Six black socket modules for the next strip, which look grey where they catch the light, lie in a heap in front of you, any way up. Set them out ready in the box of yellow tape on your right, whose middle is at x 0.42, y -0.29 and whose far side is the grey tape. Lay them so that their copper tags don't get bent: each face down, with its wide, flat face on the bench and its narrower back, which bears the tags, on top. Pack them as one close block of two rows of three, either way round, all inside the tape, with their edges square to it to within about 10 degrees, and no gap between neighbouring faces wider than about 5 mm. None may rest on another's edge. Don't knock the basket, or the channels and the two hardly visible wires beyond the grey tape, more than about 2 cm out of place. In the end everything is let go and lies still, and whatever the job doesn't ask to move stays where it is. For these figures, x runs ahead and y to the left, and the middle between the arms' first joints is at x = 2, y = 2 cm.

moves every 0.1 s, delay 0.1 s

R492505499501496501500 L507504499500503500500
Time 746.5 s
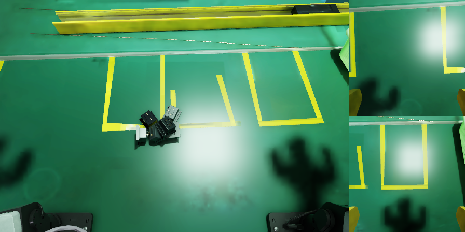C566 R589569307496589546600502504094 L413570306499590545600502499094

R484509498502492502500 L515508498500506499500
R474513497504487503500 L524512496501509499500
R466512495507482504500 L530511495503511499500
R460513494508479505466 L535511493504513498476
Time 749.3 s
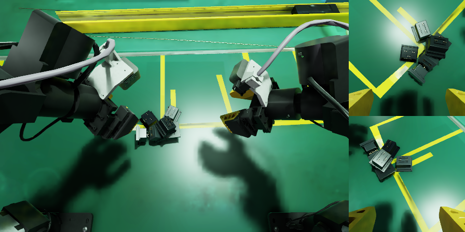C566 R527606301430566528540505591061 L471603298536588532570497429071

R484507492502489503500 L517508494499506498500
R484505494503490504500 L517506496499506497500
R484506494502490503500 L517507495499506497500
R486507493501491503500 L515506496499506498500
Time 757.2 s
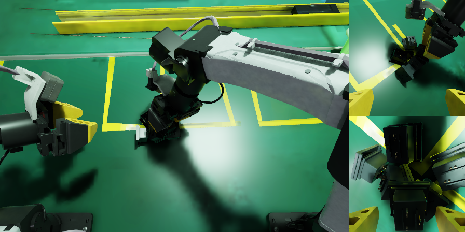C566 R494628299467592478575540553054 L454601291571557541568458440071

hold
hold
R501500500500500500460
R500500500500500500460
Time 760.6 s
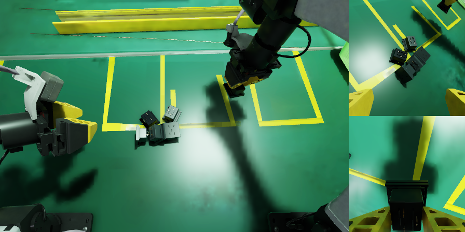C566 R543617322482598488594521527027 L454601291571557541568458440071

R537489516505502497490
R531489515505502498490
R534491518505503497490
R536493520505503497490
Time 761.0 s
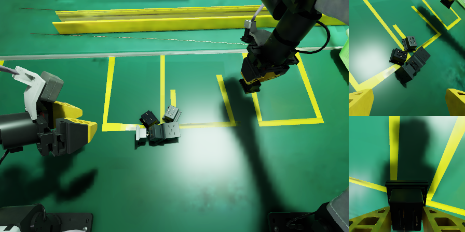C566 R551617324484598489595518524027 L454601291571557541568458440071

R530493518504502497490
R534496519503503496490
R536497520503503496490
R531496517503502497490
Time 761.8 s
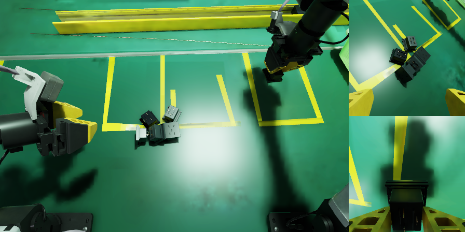C566 R571620335490599493598511515027 L454601291571557541568458440071

R538502519503505494490
R535502518503504494490
R531504517503505494490
R529506518504505494490
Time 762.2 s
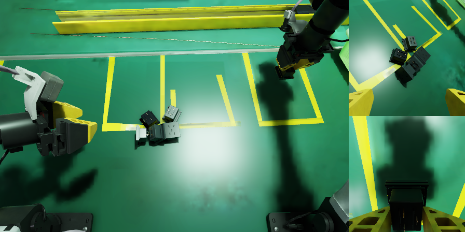C566 R580623338494600493599507510027 L454601291571557541568458440071

R521509516504504495490
R514509513504503497490
R509506509503502498490
R508507505
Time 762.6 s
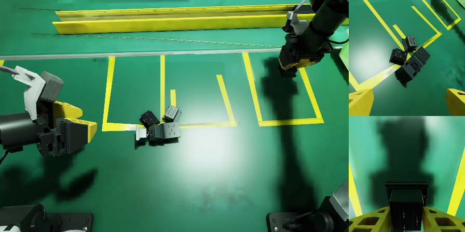C566 R584627343498600497600503507027 L454601291571557541568458440071

R508510502
R507511501
R507509500
R507508500
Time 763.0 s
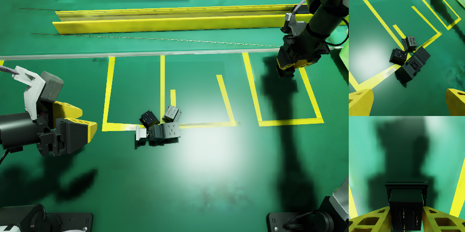C566 R584630344498600497600502507027 L454601291571557541568458440071

R507508501
R507509501
R507507500
R507504499
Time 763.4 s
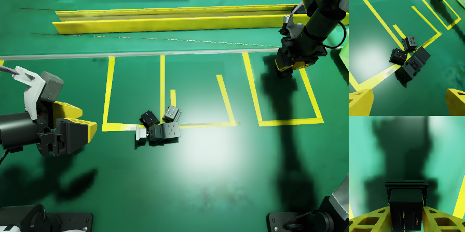C566 R584633345498600498600502507027 L454601291571557541568458440071

R507501499
R507500499
R506500499
R504500500
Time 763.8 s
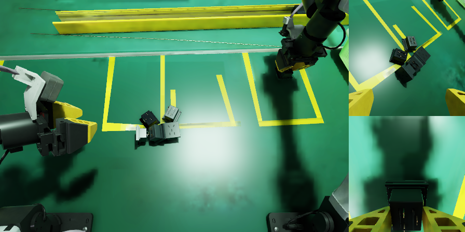C566 R585633344498600497600502507027 L454601291571557541568458440071

R502500500
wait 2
R500502501
R500504501
R500506501499500500490
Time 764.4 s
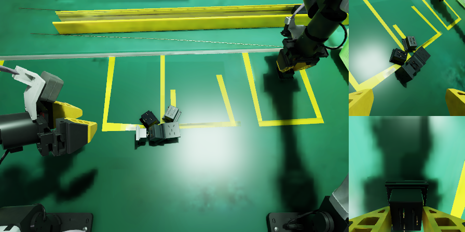C566 R586634345499600498600502506027 L454601291571557541568458440071

R500507500
R500507500
R500505501
R500504502
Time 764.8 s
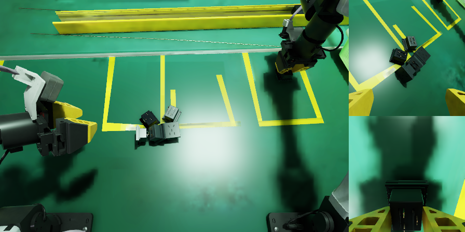C566 R586636345499600497600502506027 L454601291571557541568458440071

R500504501
R500504501
R500502502
R500501502
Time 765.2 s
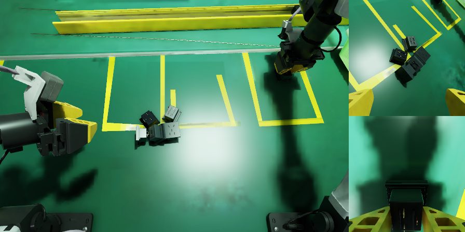C566 R586637345499600496600502506027 L454601291571557541568458440071

R500500502
R500499502
R500500502
R500499502
R500499502
R500499502
R500499502
R500499502
R500499502
R500499502
R500499502
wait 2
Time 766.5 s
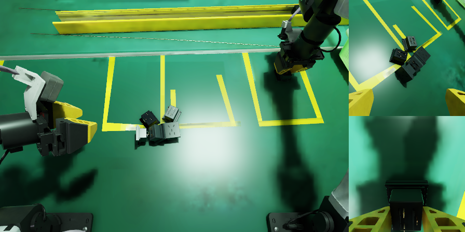C566 R586637345499600496600502506027 L454601291571557541568458440071

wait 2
R500500500500500501514
R500500500500500501508
R500500500500500501506
hold
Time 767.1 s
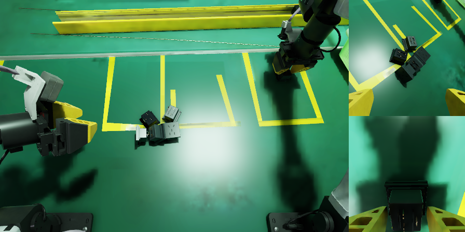C566 R586637345499600496600502506036 L454601291571557541568458440071

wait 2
R499498500
R499492500
R500485500
R500476500
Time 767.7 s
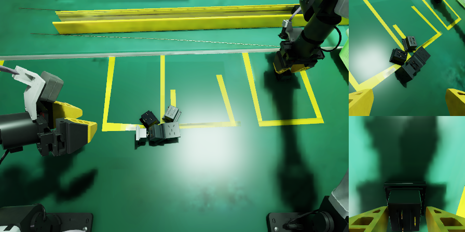C566 R586637346499600497600502506035 L454601291571557541568458440071

R499469499
R490465497501502500500
R481463494502505500500
R469466489502507500500
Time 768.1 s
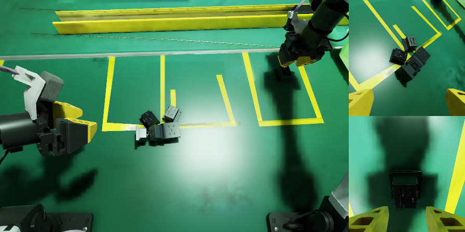C566 R586629345498600494600502503035 L454601291571557541568458440071

R459464487504508500500
R463466489505506500500
R463471484503507500500
R462478479501507501500
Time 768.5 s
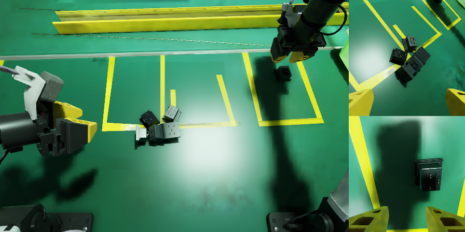C566 R576622344499600498600501499035 L454601291571557541568458440071

R469485479499507501500
R464483478500506501519
R461482476500507501519
R466483478500506500509
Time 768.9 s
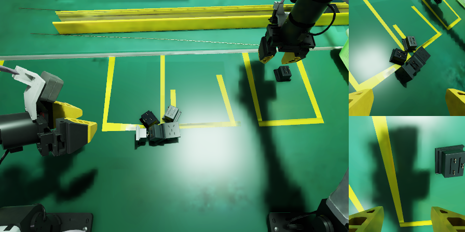C566 R567619341499600498600501493049 L454601291571557541568458440071

R464483477500506501500
R463484476500507501500
R469485478500506501500
R466485477500506501500
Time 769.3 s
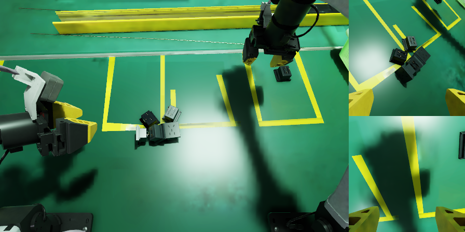C566 R554616336499600498599501488053 L454601291571557541568458440071

R464485475500507500500
R469486477500506500500
R466485477500506501500
R464484477501507501500
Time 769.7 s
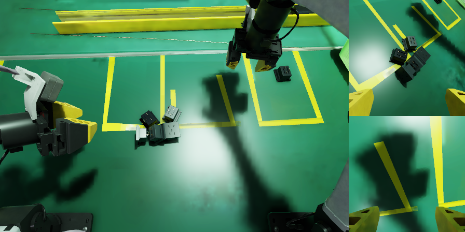C566 R544615332499600497599501484053 L454601291571557541568458440071

R471483480501506501500
R466482480502506501500
R463481481503507501500
R468482484503506502500
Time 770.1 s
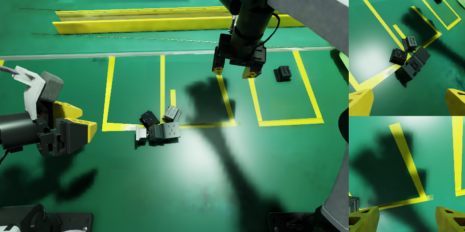C566 R534614327499600497598500479053 L454601291571557541568458440071

R466485483502506501500
R464487481502507501500
R470490485501507501500
R467495482500507500500
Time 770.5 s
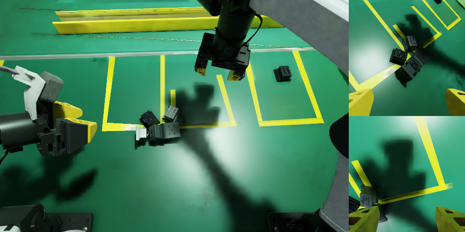C566 R524610323497600500597502475053 L454601291571557541568458440071

R464498481499507499500
R470501484499506499500
R467503482499507499500
R465502481499508499500
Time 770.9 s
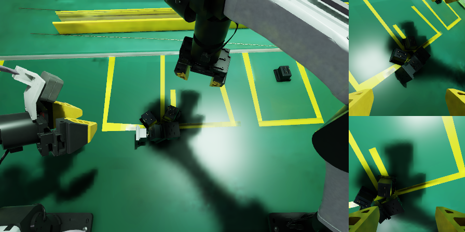C566 R512609318496600500595504470053 L454601291571557541568458440071

R471502484499507498500
R471505483499507498500
R474507485499507498500
R476508486499507498500
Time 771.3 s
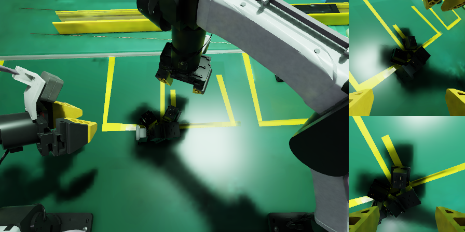C566 R503610315496600500593504465053 L454601291571557541568458440071

R481507486499506498500
R489510489499505498500
R494511492500503498500
R498514493499502498500
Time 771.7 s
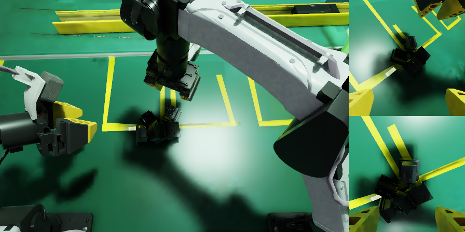C566 R497612313496600501591504459053 L454601291571557541568458440071

R500516491499501497500
R501514490498501497500
R500511490499500497500
R499510490
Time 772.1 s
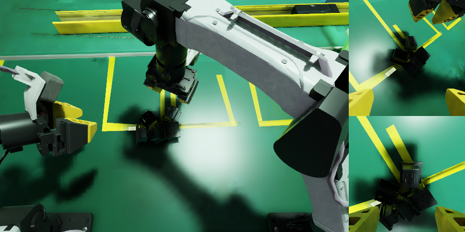C566 R497616313497600500590503457053 L454601291571557541568458440071

R500510490
R501506490
R501502490
R501501491
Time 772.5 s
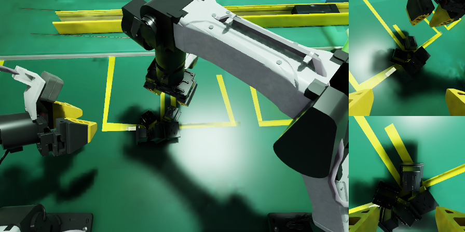C566 R497618313497600500590503457053 L454601291571557541568458440071

R501501491
R501500491
R501500491
R500498493
R500496496
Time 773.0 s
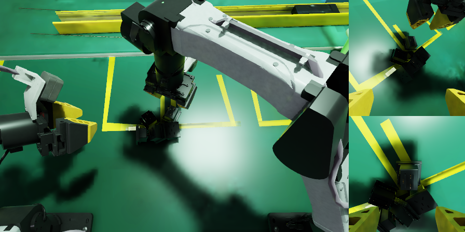C566 R497620311499600498591500458053 L454601291571557541568458440071

R501494499
R502493501
R501493501
R500496501
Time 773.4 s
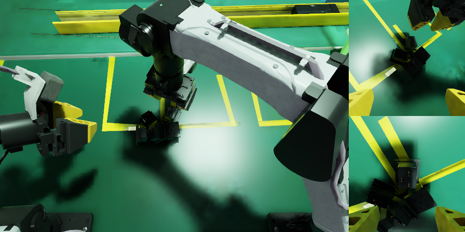C566 R497619311499600499591500458053 L454601291571557541568458440071

hold
hold
hold
R500509500
R500518501
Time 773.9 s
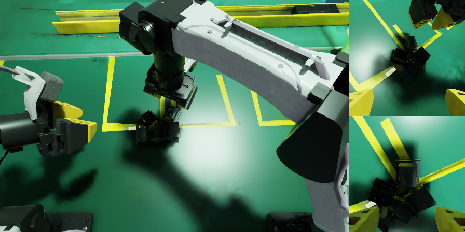C566 R497619311498600500591502458053 L454601291571557541568458440071

R502524500
R502524499
R502521499
R502519500
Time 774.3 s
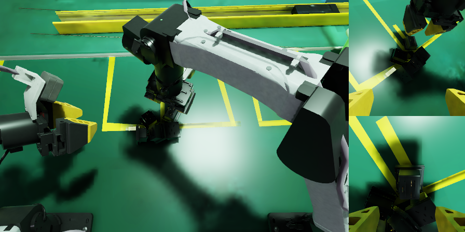C566 R497627311499600500591501458053 L454601291571557541568458440071

R502512500
R502512500
R502512500
R502512500
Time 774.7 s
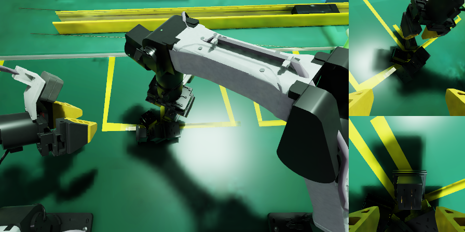C566 R497631311498600500591502458053 L454601291571557541568458440071

R502511500
R501510500
R502512500
R502513500
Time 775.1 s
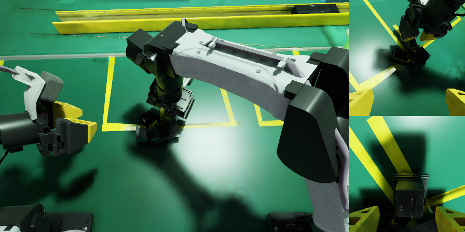C566 R497633311498600500591502458054 L454601291571557541568458440071

R502513500
R503511499
R503509499
R502508500
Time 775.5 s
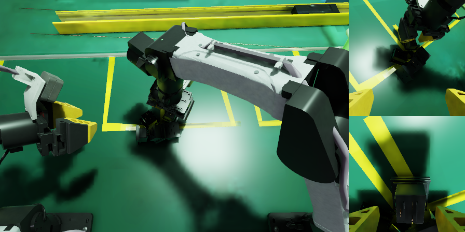C566 R497635311498600501591502458053 L454601291571557541568458440071

R502507500
R502507500
R502507500
R502507500
R502507500
R501506499
R501506499
R501506499
R501506499
R501504499
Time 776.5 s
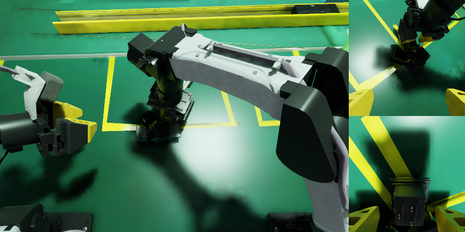C566 R497636311498600500591501458053 L454601291571557541568458440071

hold
hold
hold
R500500500500500500460
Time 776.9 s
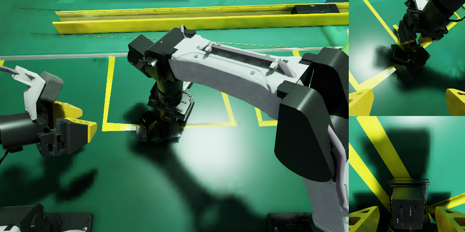C566 R497637311499600500591501458054 L454601291571557541568458440071

R500500500500501500460
R500500500500500500469
R500500500500500500474
R500500500500500500474
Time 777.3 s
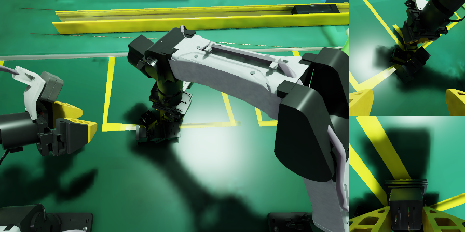C566 R497637311499600500591501458027 L454601291571557541568458440071

R500500500500500500474
R500491500 L502502500500503504500
R500481500 L505503500500506508500
R499467502 L507504502501509511500
R495454506502499503490 L509504502502511513500
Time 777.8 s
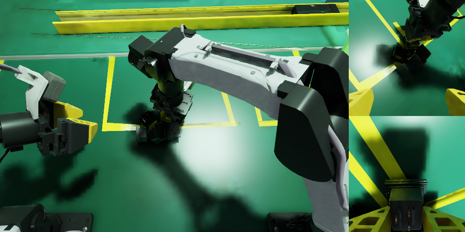C566 R498636309501600498591498458027 L455602291570560539568459439071

R505454512503496504490 L508504502502511513500
R517460515503493504490 L508504502502511514500
R519468514503493504490 L505503503502509511500
R526466518504493505490 L505504503502509511500
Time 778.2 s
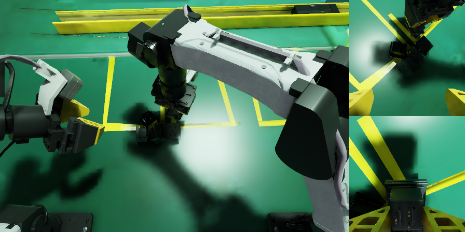C566 R502628312503600496592496462027 L458603292566569530565468431071

R531465517504492505490 L506504502502509511500
R529468512504493504490 L506503501502508509500
R533472513503492504490 L506503502502508510500
R536476512503491503490 L507503502501509511500
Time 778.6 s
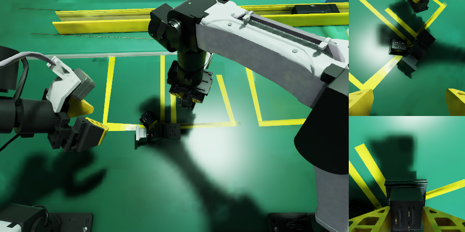C566 R510624316501600497594498466027 L459604292562574526562473427071

R530477511503493503490 L506503502501508509500
R533477512503493503490 L506503502502508510500
R535478513503492503490 L506503501501509511500
R530479511503493503490 L506503502501508509500
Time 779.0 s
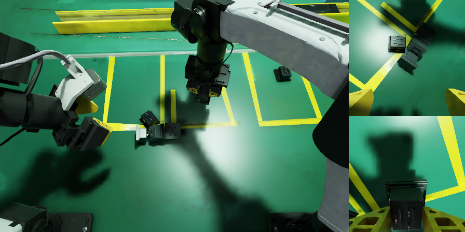C566 R520623320502600495596497472027 L461604292557579521559478422071

R533479513504493504490 L506504503502508509490
R534480512504492503490 L507504501502510511491
R529480512504493504490 L506503501501509509500
R531480514505492504490 L505503502501509510500
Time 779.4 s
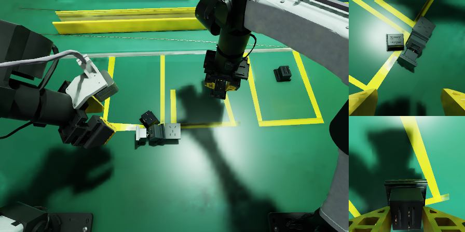C566 R533623324502600494597497477027 L464605292551585515553483417062

R534482514505491503490 L506503502501509511500
R529482512505493503490 L506503502502508509500
R531482514505493503490 L506504502502509510500
R534483515505492503490 L506504502501509511500
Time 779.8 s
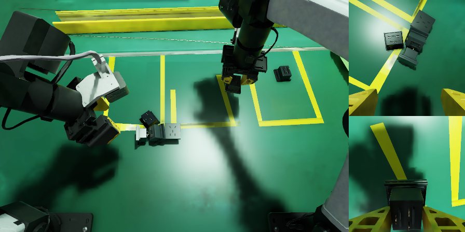C566 R543623328501600493599497483027 L465606293544589512548488413062

R529483513505493503490 L506504502501508509500
R531485514505492503490 L505505503501509510500
R532487515505491502490 L506505501501510512500
R525487512505493502490 L506504502502509509500
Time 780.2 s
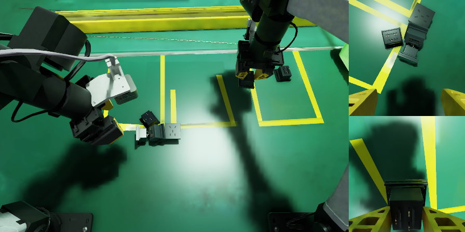C566 R553623332501600494599499489027 L467606293537593508541491409062

R527489513504493502490 L505505502502509510500
R528491515504492502490 L505505502501510511500
R532495517504492502490 L507507502501512513500
R533498520504492502490 L506508503501512514500
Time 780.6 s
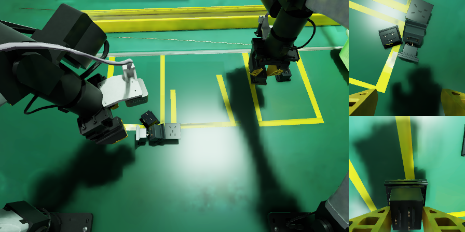C566 R561623334500600494600499494027 L469607293529595505535494406062

R528502520503491501490 L505508503501512514500
R524505519503490501490 L504509503502513514500
R517508518504492501490 L503510503502513514500
R512510516504494501490 L502510502502513514500
